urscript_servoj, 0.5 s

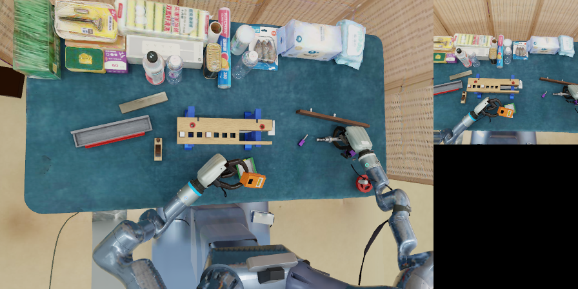R joints 9 -95 61 -51 4 -18 -117, 410 -436 13, -1 50 -87, 100 3 0, 15, tips -16 99 111, -35 113 138, -40 78 98, -55 78 85, -68 79 71. L joints -41 -109 15 -67 91 89 -60, 278 8 185, -31 -94 13, 92 -27 27, 35, tips -6 96 119, 12 124 148, 17 79 86, 33 80 75, 51 81 70. Camera 352 246 948, 4 -20 -98, -1 -98 20
servoj([0.1634, -1.6496, 1.0657, -0.8916, 0.0637, -0.3083, -2.0372]) # right
rq_move(218) # right
set_thumb([-0.016, 0.099, 0.111]) # right
set_index([-0.035, 0.113, 0.138]) # right
set_middle([-0.040, 0.078, 0.098]) # right
set_ring([-0.055, 0.078, 0.085]) # right
set_little([-0.068, 0.079, 0.071]) # right
servoj([-0.7211, -1.8955, 0.2682, -1.1615, 1.5901, 1.5608, -1.0393]) # left
rq_move(169) # left
set_thumb([-0.006, 0.096, 0.119]) # left
set_index([0.012, 0.124, 0.148]) # left
set_middle([0.017, 0.079, 0.086]) # left
set_ring([0.033, 0.080, 0.075]) # left
set_little([0.051, 0.081, 0.070]) # left

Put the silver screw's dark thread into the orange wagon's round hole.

servoj([0.1497, -1.3725, 0.9216, -1.3760, 0.1592, 0.0735, -1.8458]) # right
rq_move(255) # right
servoj([-0.6960, -1.9273, 0.2994, -1.0912, 1.5571, 1.4888, -1.4387]) # left
rq_move(255) # left
set_index([0.012, 0.123, 0.147]) # left
